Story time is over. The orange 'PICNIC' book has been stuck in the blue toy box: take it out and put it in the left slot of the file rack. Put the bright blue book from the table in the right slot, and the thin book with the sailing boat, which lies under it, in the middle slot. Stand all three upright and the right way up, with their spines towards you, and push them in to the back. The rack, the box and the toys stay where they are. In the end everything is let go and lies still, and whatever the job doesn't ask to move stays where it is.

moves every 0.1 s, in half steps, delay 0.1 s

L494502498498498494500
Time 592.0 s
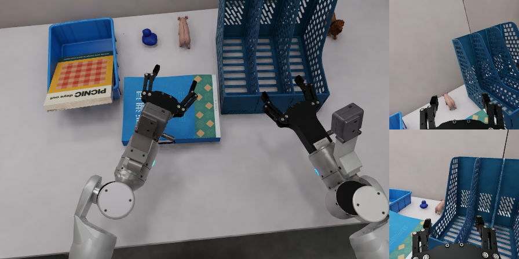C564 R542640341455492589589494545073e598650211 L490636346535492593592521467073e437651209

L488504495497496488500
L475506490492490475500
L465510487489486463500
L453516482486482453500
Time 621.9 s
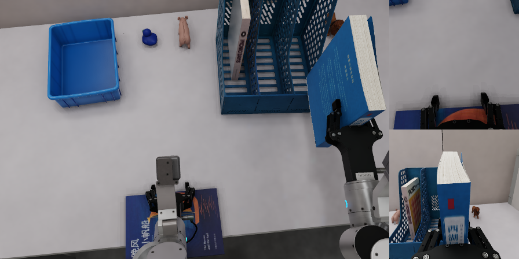C564 R568629327497490599600499503030e627630212 L485686302493570571600500509069e438653193

R500484500 L498504498
R498486500 L498504498
R498486500 L500504498
R498484500
R498486500
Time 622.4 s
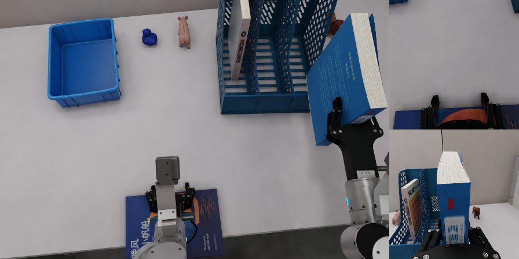C564 R569628327497490599600499503030e626631212 L485686302494570571600500509069e438654192

R498488500
R500492500
R500496500
hold
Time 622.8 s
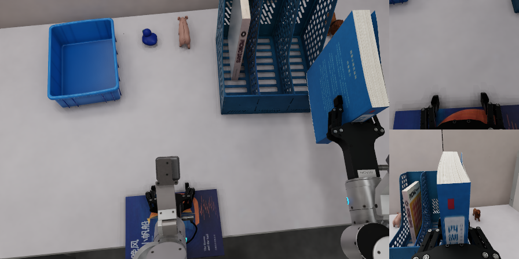C564 R568627327497488599600500503030e626631212 L485686302493571571600500509069e438654192

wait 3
R499498512498500500490 L500490502
R498498524496500500490 L500478504
R500496556492502499490 L490462503504510498500
R500492580488502499490 L480450504506520496500e451482488
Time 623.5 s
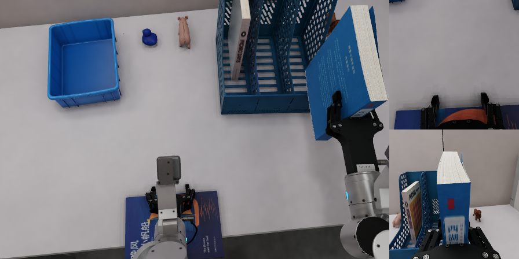C564 R568627331496491599600500504030e624632215 L485685301495572570600500507069e436653192

R500482606488502501490 L456458493508538495500e388448473
R498478622486502501490 L451466482511552493500
R500482628490502499490 L434474475512554497500
R498484628496500500490 L440474473512556497500
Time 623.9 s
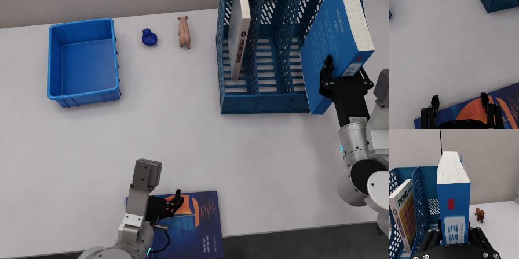C564 R567625352497501600600499503030e617635229 L480679298522568570597494476069e416640188

R497508616 L440482471512558497500
R498526602 L440490473512558497500
R498554574 L442500471510558499500
R498572554 L446506470510558499500
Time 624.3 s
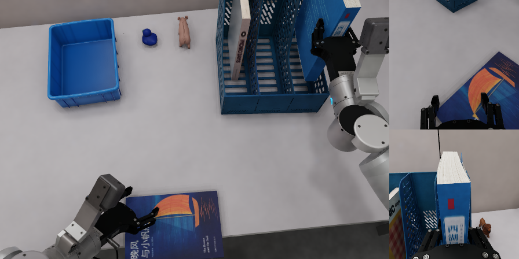C564 R567628374497502600600499503030e607634244 L471676290554560558577493436069e395615185

R497588540 L450510472512558495500
R497590536e455514512 L452512472510556495500
R498574528e461512511 L456514476510554495500
R500558520 L462512479513552493500
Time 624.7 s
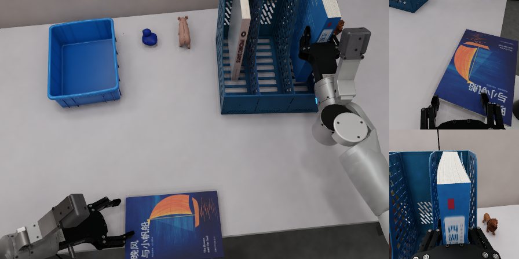C564 R566644382497502600600499503030e600636247 L462679282577555533542495409069e394612189

R503532514 L471508488511542493500
R497520510 L477506492508532495500
R496508506 L486500499506522496500
R496502504 L492500501504514498500e500496528
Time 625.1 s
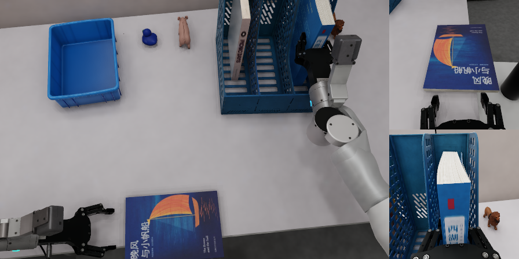C564 R567650384498502600600499502030e596637249 L456682277586550511514498401069e397620196

R496502502 L498496504504506500500e495488518
L498498504
R496502500 L502496504
R496502500 L502494502
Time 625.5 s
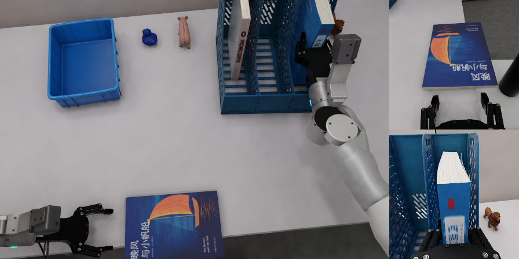C564 R567650385498502600600499502030e595636249 L455682277586550509511499401069e397619199

L502494502
L502494504
L500496504
L500496502
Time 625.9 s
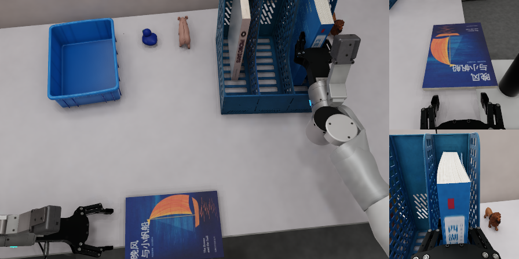C564 R567650385497502600600499503030e595636249 L455682277586550509511499401069e397619199

hold
hold
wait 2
R500502500498500500515 L508510501500502500500
R500502500498500500515 L518520499
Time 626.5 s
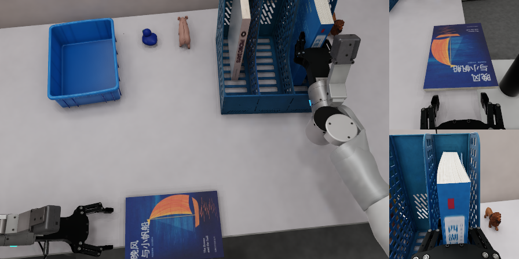C564 R567650385497502600600500503030e596637249 L455682277586550509510500401069e397619199

R501500486500500500513 L534522501500504498500
R504508472 L540522501e505504516
R506506444 L560512505e502500520
R508502420 L572504504500504502500
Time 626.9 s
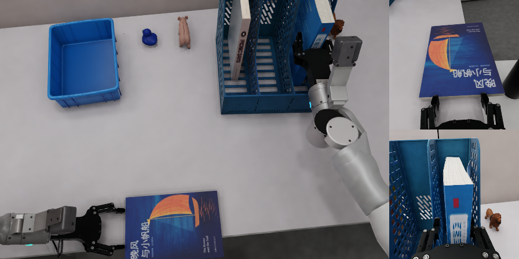C564 R566648381497501600600500503044e598637246 L462685278586550508509500400069e399622202

R504506398497500492500 L590500503500506500500
R497508385499498484500 L598500504
R486514370503494468500 L600500500
R479522360504492454500 L600500500498500498500
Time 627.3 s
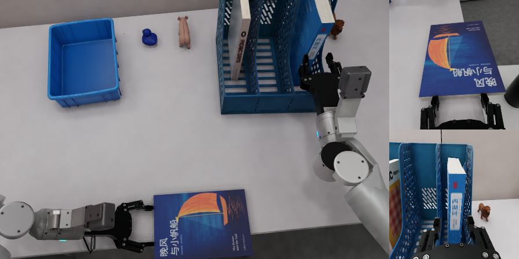C564 R566645361497499600600491503044e609639233 L479686279586550507507501400070e401624204

R473528355502492450500 L601500496498496498500
R473526355502492450500e552478426 L601500494500494500500e517518509
R473526355504492450500e546474429 L599500490498492500500e517520507
R475528356504494450500 L599500490498490500500
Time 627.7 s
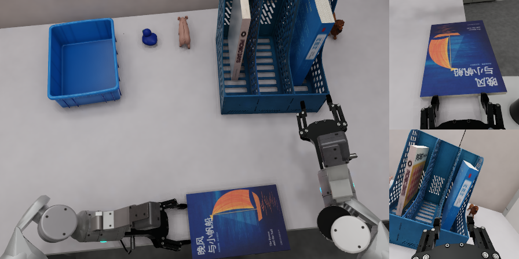C564 R561647334491495599590457506044e621635219 L498686280586550511512501401070e405629206

R475530358502492448500 L599498490500488498500
R475532362502492448500 L597498488500486498500
R475536366504492446500 L589500489498484498500
R472542367504492446500 L583500491498486498500
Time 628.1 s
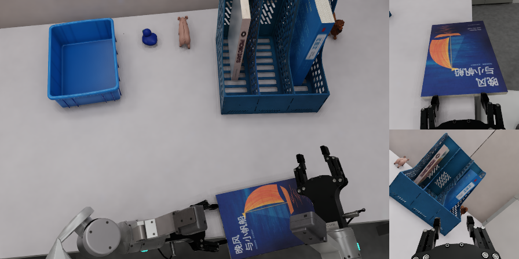C564 R556650306484493598567426506044e628629210 L516686280584550521524501403070e410635206

R474548372504492444500 L561500491498490498500
R474550374505492442500 L541500491498494498500
R474554378505494440500e498500456 L519502493
R473556380505494440500e492506453 L508504495
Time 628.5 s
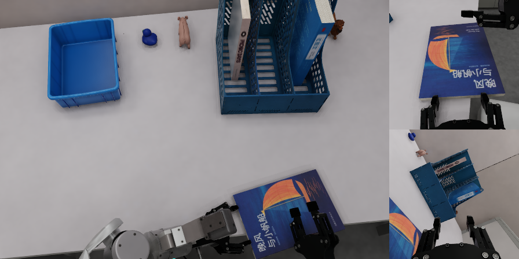C564 R549656281476494597532405502044e629627204 L526685280583549527530501405070e415639206

R480568402502496452500 L504504496
R486574425501496464500 L504504496
R493580457502498480500 L502504496
R500586480499498492500 L502504496
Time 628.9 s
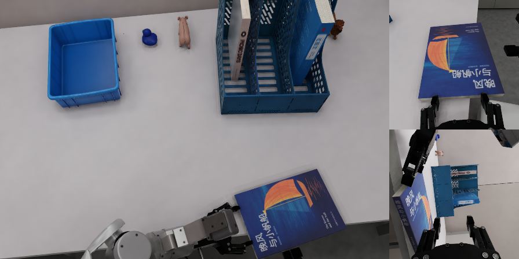C564 R545668264471498596503400499044e626630197 L527685280583549527530500405070e416640206

R502584496e464528469 L502502496
R504576502e463528467
R508558499
R508538497
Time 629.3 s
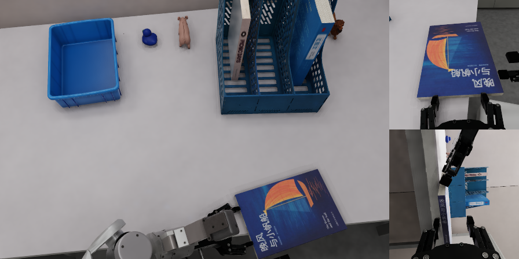C564 R544683263470499595501400500044e620635193 L527686279583550526530500405070e416640206

R506518496
R504508498
R504502500
R504502500
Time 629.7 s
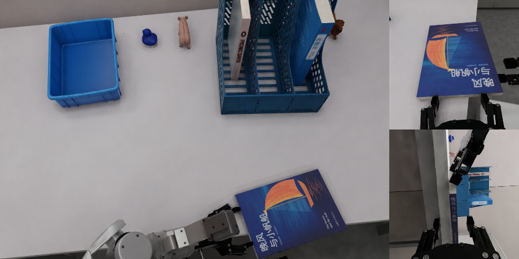C564 R545687263470500596501400500044e618637192 L527686279583550526530500405070e416640206

R504504500
R504504498
R504502498
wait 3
R501498512 L488494497
R500496524 L476486494
R495494538 L452472492
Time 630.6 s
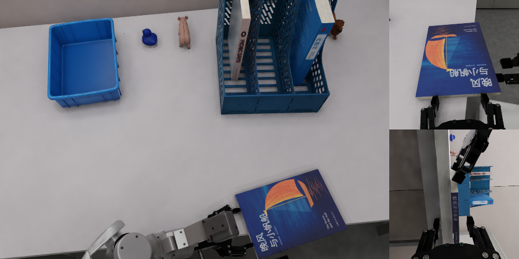C564 R545687264471500596500400500044e618637193 L526685278583550526530500405070e414639205

R491494543 L439460489
R489494537 L428446496500498504500
R490496529e492508503 L426438502
R493498515500500500460e492506497 L425432508502500506500
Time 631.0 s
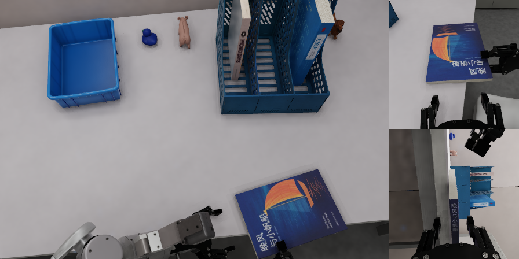C564 R544686271471500596500400500044e617638196 L514676276582550526530499405070e406631201

R500500506500502500460 L423432508502500506500
R498500500500500500469 L429434510502500506500
R498500500500500500489 L433440511502500506500
R498500498500500500489 L453456508
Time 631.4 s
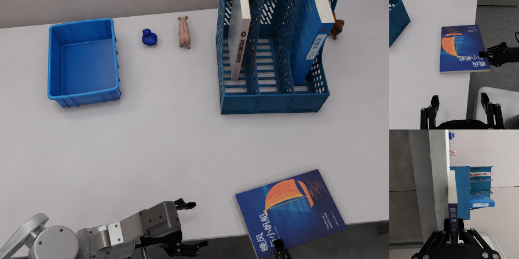C564 R543686273472500596500400500012e617638196 L500663277581553525530499405070e398620198

R498500498500500500489 L469472508
L486486503
L494494504
L498498502
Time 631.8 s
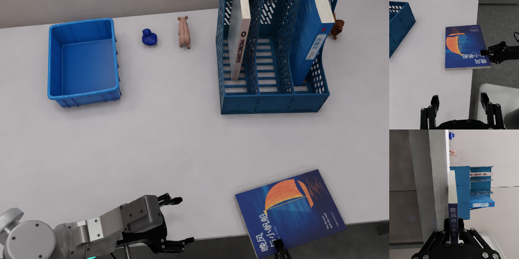C564 R543686272472500596500400500012e617638195 L495659278580554525530500405070e395614197

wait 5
R500488504500500504490
R499474508498500506490
R499444518497500516490
R500422524496500524490
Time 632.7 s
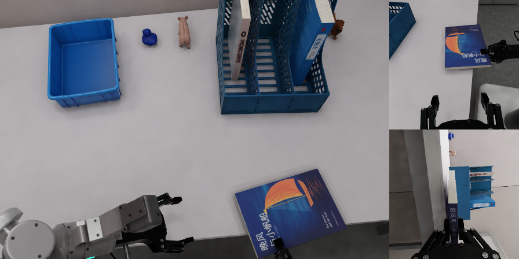C564 R543683273472501596503400502012e618637196 L495658278580554525530500405070e395614197

R503400536497502536490
R506388547496504548490
R506376555498504556490
R507372559499504558490
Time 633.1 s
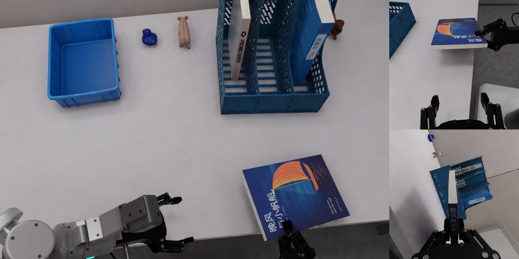C564 R544665281474498596531405506012e623633197 L495658278580554525530500405070e395614197

R509376563499506560490
R509382565497506560490
R508394571499506560490
R508402577501506560490
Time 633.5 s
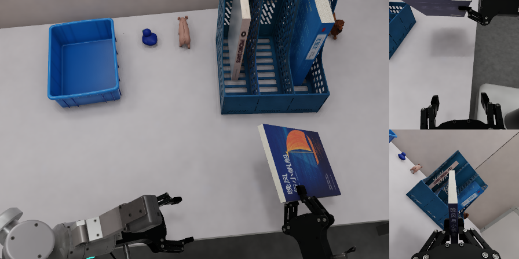C564 R545644293480492598568427508012e623633198 L495658278580554525530500405070e395614197

R509418583499506560490
R509426587499506562490
R511440591499508560490e428554522
R511448593501508558490e421554530
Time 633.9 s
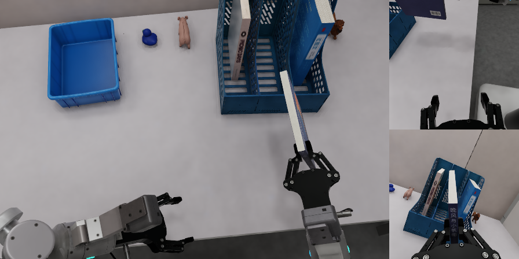C564 R546631309488490599593463507012e615641201 L495658278580554525530500405070e395614197

R512458579500506550490
R509462565501506540490
R507470543502504526490
R504478528503502516490
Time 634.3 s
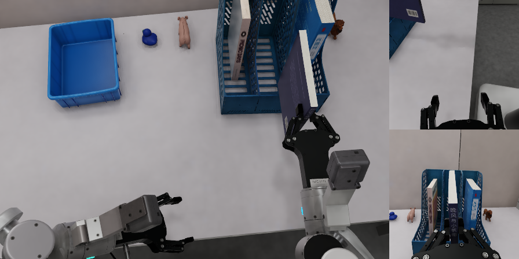C564 R548625323496489599600494504012e602648206 L495658278580554525530500405070e395614197

R503486514503502508490
R502488506
R502490502
R502490500
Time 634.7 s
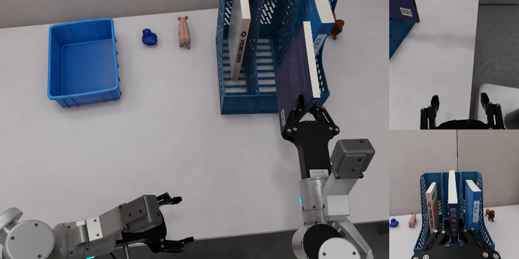C564 R548624326497489599600499503012e599649208 L495658278580554525530500405070e395614197

R502490500
R502492500
R502494500
R502496500
hold
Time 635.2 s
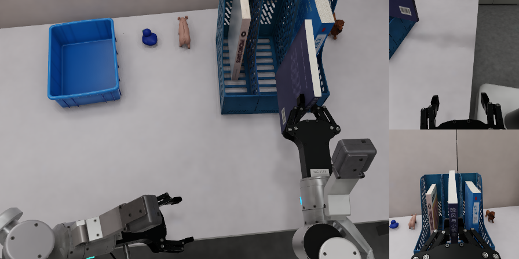C564 R548623326497488599600500503012e599649208 L495658278580554525530500405070e395614197

hold
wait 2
R499498514498500500490
R498498526494500500490
R497494560490500499490
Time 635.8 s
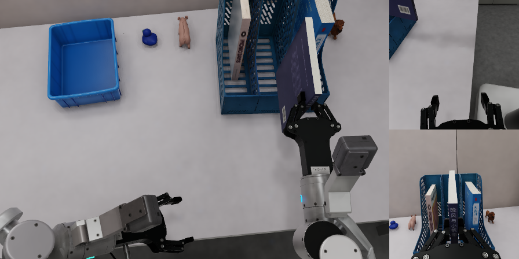C564 R548623328497489599600500503012e598650211 L495658278580554525530500405070e395614197

R497492586486498499490
R497486612486500497490
R498484626488502497490
R498494630
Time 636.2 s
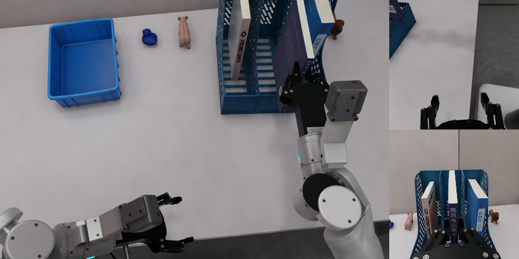C564 R547622346496499600600498503012e592649225 L495658278580554525530500405070e395614197

R498502626
R498534604
R497552584
R497576568
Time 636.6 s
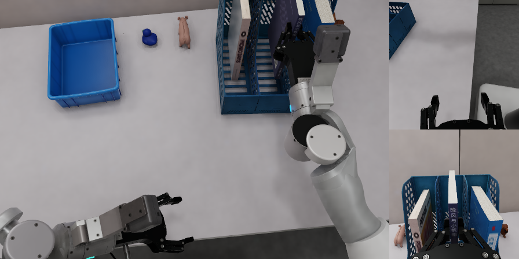C564 R547625369497499600600499503012e585645241 L495658278580554525530500405070e395614197

R495582560
R496582550
R494576546
R493556532
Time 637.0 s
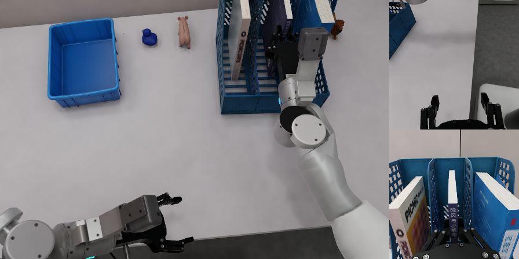C564 R547640380497500600600499503012e581643246 L495658278580554525530500405070e395614197

R494542520
R495524514
R495518512
R496508506
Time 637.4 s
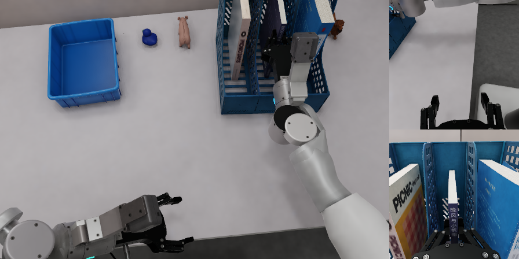C564 R547647384498500600600498502012e578641249 L495658278580554525530500405070e395614197

R496506502
R496506500
R496506500
R496506498
R496506498
R496506498
R496504498
R498504500
R498504500
R498504500
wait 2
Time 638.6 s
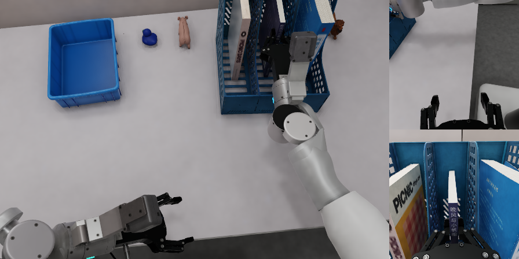C564 R546647385497500600600498503012e577641250 L495658278580554525530500405070e395614197

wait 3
R500502498500500500519
R500502498500500500519
R502502500500500500516
R502496502
R502494502
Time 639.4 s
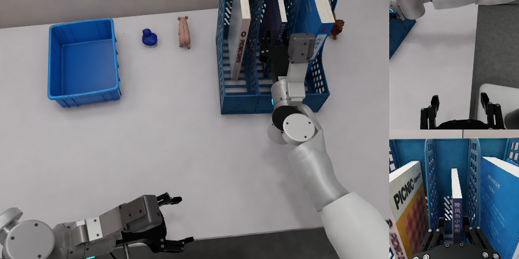C564 R546648385497501600600498503030e577641250 L495658278580554525530500405070e395614197

R502492500
R502494500
R503496490
R504498478
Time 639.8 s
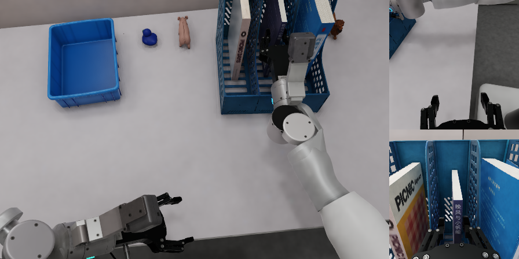C564 R546647384497500600600498503030e578641249 L495658278580554525530500405070e395614197

R504498448
R504496426
R501494406
R502492398
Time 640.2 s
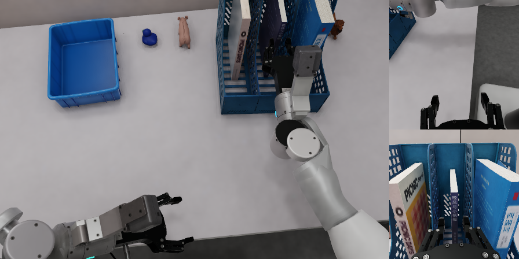C564 R547646374498500600600498502030e583645241 L495658278580554525530500405070e395614197

R500490396
R500488398
R498490424
R498496450
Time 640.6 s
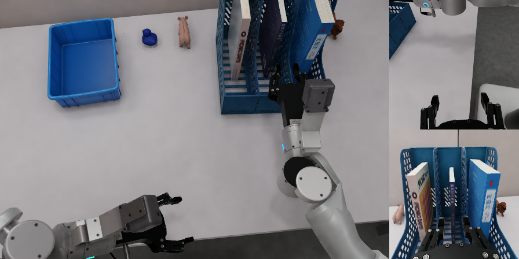C564 R548643355498500600600498502030e589650227 L495658278580554525530500405070e395614197

R498500476
R499502490
R498502498
hold
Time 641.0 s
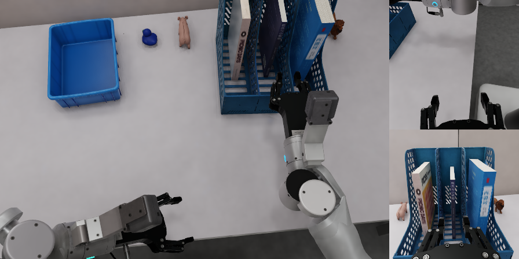C564 R548642350497500600600499503030e591650223 L495658278580554525530500405070e395614197

hold
hold
hold
hold
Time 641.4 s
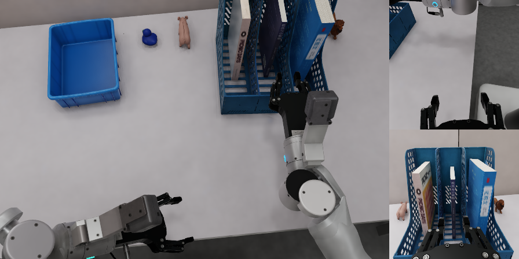C564 R548642350497500600600498503030e591650223 L495658278580554525530500405070e395614197

hold
hold
hold
hold
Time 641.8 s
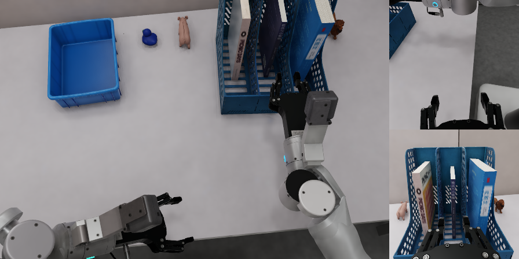C564 R547642350497500600600498503030e591650223 L495658278580554525530500405070e395614197

hold
hold
hold
hold
